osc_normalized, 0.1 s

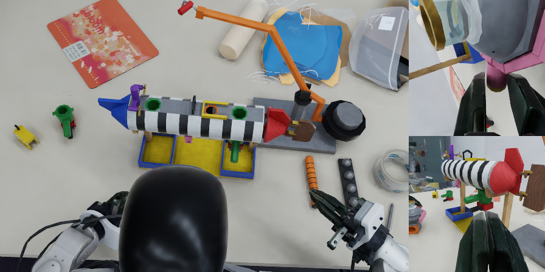R 200 -213 172, 64 75 16, 76 -65 1, 0. L 226 140 58, 76 -36 -54, -46 30 -84, 18. Camera -101 -28 893, 50 1 -87, 3 -100 0

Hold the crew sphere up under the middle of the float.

[0.002, -0.032, 0.012, 0.011, -0.004, -0.014, 1.00, 0.000, 0.000, 0.000, 0.000, 0.000, 0.000, 0.87]
